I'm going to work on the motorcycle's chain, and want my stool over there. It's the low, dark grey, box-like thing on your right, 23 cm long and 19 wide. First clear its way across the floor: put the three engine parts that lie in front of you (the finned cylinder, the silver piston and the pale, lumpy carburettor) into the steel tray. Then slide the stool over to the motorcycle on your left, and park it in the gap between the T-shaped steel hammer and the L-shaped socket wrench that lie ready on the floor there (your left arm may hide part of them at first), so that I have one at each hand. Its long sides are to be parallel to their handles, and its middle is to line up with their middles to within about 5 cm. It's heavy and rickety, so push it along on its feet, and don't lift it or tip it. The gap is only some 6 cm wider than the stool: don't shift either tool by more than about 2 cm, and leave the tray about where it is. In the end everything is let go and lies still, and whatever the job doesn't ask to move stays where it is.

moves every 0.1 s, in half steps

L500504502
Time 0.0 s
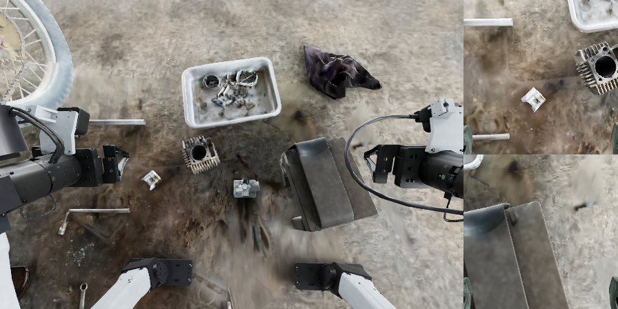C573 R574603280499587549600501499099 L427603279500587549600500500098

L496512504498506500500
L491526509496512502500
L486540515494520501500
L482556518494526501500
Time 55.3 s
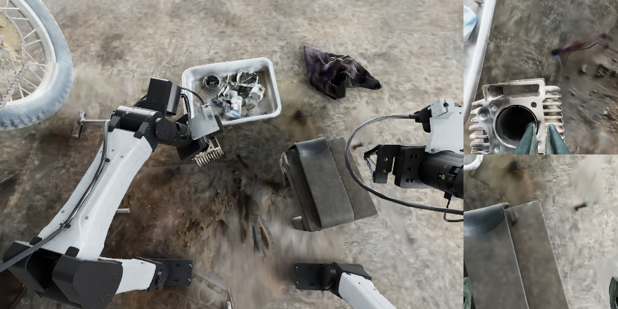C573 R574603280499587549600501499098 L474642300541590518540500408009

L484508498494452501500
L480502498494444501513
L480496500496440502509
L478496500496438502513
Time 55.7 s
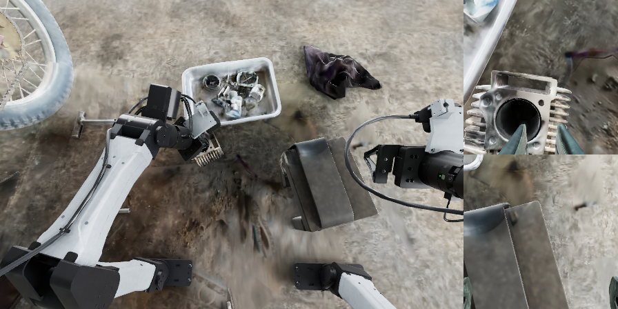C573 R574603280499587549600501499098 L472644301536590526561498421024

L480498498496436504510
L482500496496436504514
L482500498496436504510
L478500498496436502513
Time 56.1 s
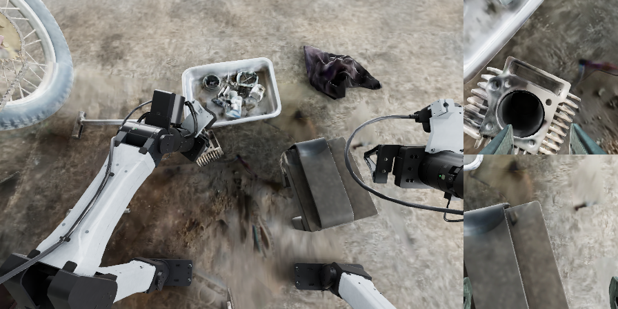C573 R574603280499587549600501499098 L471646302529590532580495441042

L478498500498436502509
L478496500498436504514
L478496502500434504510
L476496501500434504514
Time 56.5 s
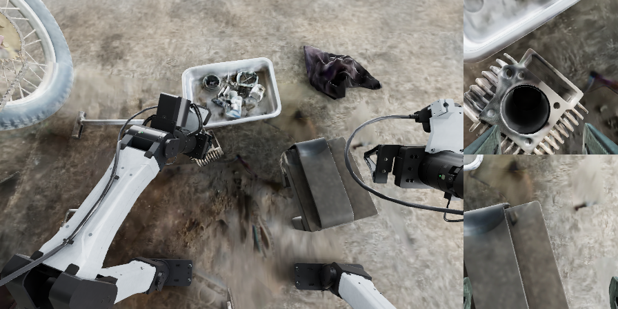C573 R574603280499587549600501499098 L470647303519591536594494465061

L474498501500434504509
L476498501500434504513
L478502502500434504510
L478504502500434504514
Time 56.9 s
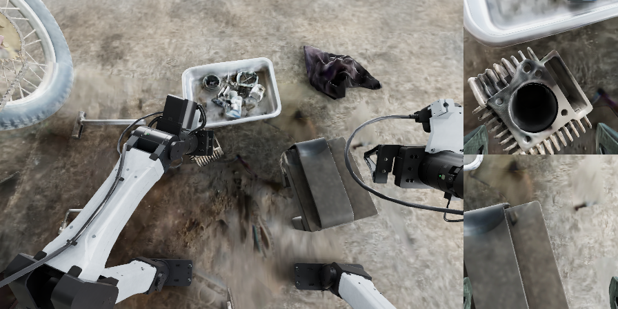C573 R574603280499587549600501499098 L468647304510592539599492493079

L477506504500434504510
L475512505497434506512
L477512507499434506508
L480508514503444506500
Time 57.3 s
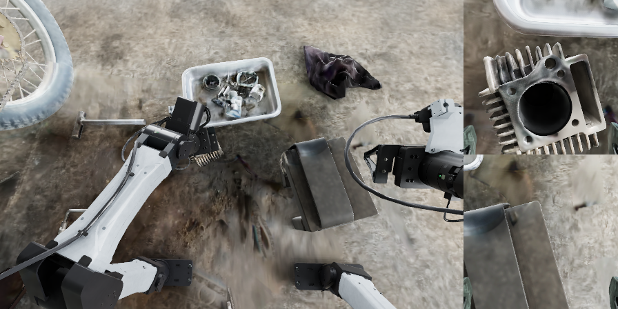C573 R574603280499587549600501499098 L466651304499593536597493522093

L482504514505456507500
L485504512505466507500
L487504513505472507500
L489504513505476507500
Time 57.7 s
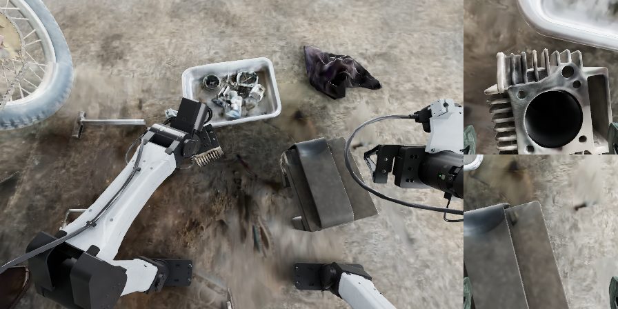C573 R574603280499587549600501499098 L465654304493594534593493536093

L490506513505476507500
L490504513505480507500
L493498511507484507500
L495492509507488507500
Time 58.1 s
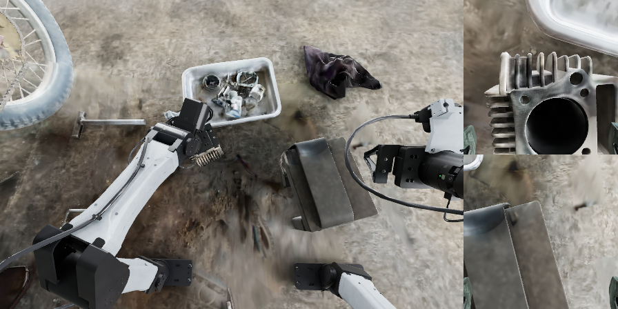C573 R574603280499587549600501499098 L464656305492594533590493543093

L493492507507492509500
L493492507505494509500
L495492508505494509500
L495492506505494507500
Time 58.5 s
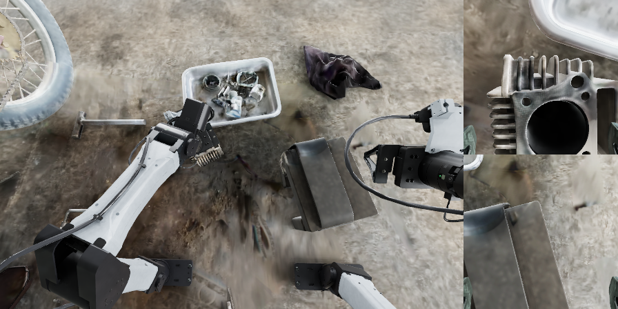C573 R574603280499587549600501499098 L464655305489593535589494544093

L497492506504496504500
L497494506
L498496504
hold
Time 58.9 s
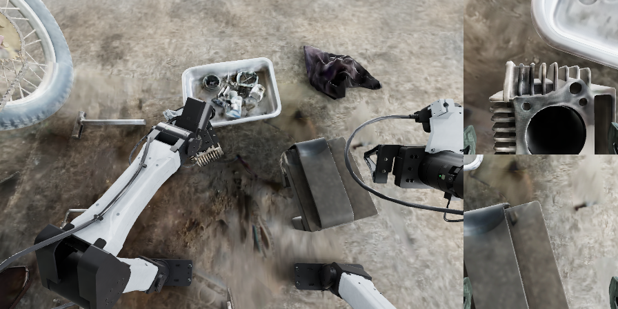C573 R574603280499587549600501499098 L464654306487592536589495546093

hold
hold
L501506494496500502505
L501512492494498503505
L501518494494498503500
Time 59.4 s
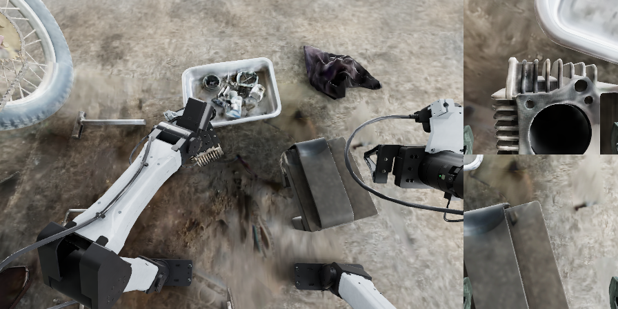C573 R574603280499587549600501499098 L463656306486593534589497546097

L500520496494500501500
L500522498494500501500
L500524496494500501500
L498526496494500503500
